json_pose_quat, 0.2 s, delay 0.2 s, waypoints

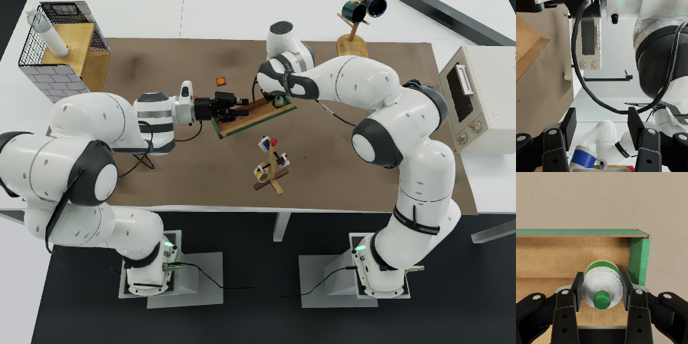R 549 -49 65, -2 -2 -100, 44 -90 1, 42. L 398 66 230, 6 -100 -2, -1 -2 100, 56. Camera -203 21 1079, 40 0 -92, 1 -100 0
{"right": {"position": [0.549, -0.049, 0.065], "rotation": [0.007, 0.974, 0.225, -0.010], "gripper": 0.042}, "left": {"position": [0.398, 0.066, 0.230], "rotation": [0.698, 0.715, 0.019, 0.027], "gripper": 0.056}}

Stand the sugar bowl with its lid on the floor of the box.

{"right": {"position": [0.550, -0.048, 0.037], "rotation": [0.000, 0.974, 0.225, -0.002], "gripper": 0.002}, "left": {"position": [0.408, 0.050, 0.229], "rotation": [0.707, 0.706, 0.029, 0.029]}}
